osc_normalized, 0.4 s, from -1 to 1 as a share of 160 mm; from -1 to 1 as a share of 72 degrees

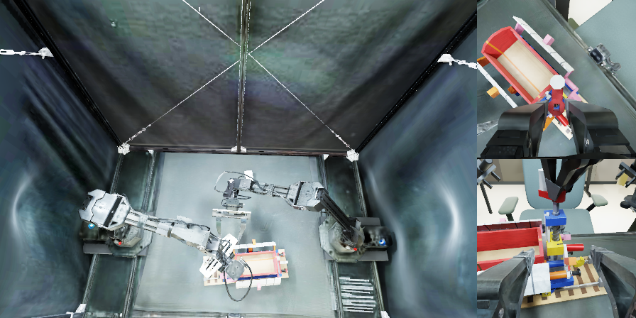R -45 28 181, -99 5 -13, 4 100 3, 62. L -137 29 219, -24 -34 -91, -78 62 -3, 18. Camera -229 15 1235, 45 -1 -89, 2 -100 2

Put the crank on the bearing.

[0.000, 0.000, 0.000, 0.000, 0.000, 0.000, -0.97, 0.010, -0.021, 0.007, 0.000, 0.000, 0.000, 1.00]
